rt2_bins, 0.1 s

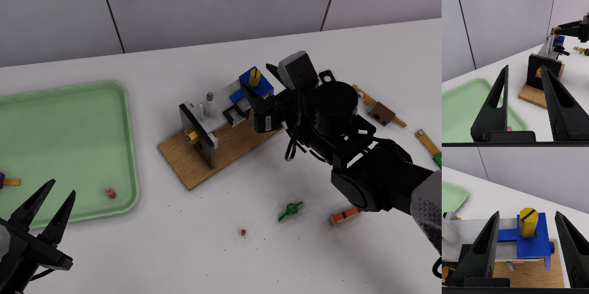R 459 -67 170, 85 47 -25, 47 -88 -8, 52. L 283 229 256, 81 -58 0, -58 -81 0, 29. Camera 71 47 912, 36 -5 -93, -14 -99 0

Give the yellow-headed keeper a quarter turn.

0 128 128 128 128 128 128 122 128 128 128 128 128 128 172
